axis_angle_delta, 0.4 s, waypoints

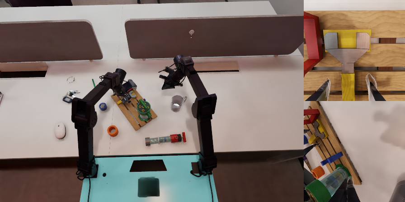R 439 -103 117, -9 59 -80, 1 -81 -59, 0. L 426 138 39, 10 -15 -98, -82 -57 1, 50. Camera -112 -27 968, 48 0 -88, -3 -100 -1

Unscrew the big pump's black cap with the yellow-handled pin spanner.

right position: 0.0 0.0 0.0; rotation: -0.96 -0.28 -0.01 0.2
left position: -0.1 0.0 -1.3; rotation: 0.46 0.40 -0.79 0.7; gripper: 5.0
